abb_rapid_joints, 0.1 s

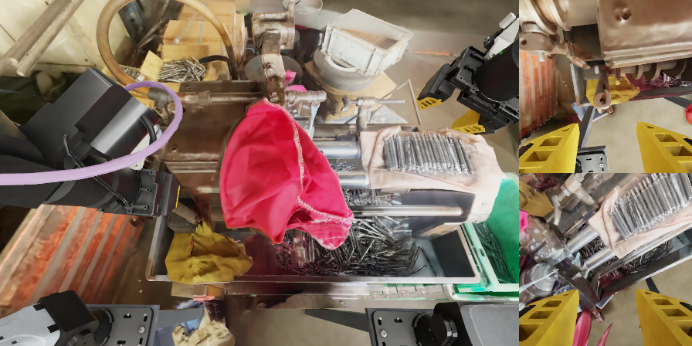R joints 1 91 98 -81 -3 35, 326 -296 238, 27 5 -96, -53 -82 -19, 52. L joints -38 69 65 -71 -10 -32, 203 186 177, 30 -2 -95, -9 -100 -1, 51. Camera 48 1 539, 48 1 -88, 1 -100 -1
T_ROB_R: MoveAbsJ [0.9,91.2,97.6,-80.8,-2.6,35.3], vmax, fine, tool0;
T_ROB_R: g_MoveTo 51.6;
T_ROB_L: MoveAbsJ [-38.3,69.2,65.2,-71.1,-9.9,-31.8], vmax, fine, tool0;
T_ROB_L: g_MoveTo 50.6;

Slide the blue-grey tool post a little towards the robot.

T_ROB_R: MoveAbsJ [3.1,95.9,97.8,-79.0,-5.6,52.3], vmax, fine, tool0;
T_ROB_R: g_MoveTo 50.4;
T_ROB_L: MoveAbsJ [-38.6,69.3,65.0,-69.9,-12.6,-37.0], vmax, fine, tool0;
T_ROB_L: g_MoveTo 50.0;
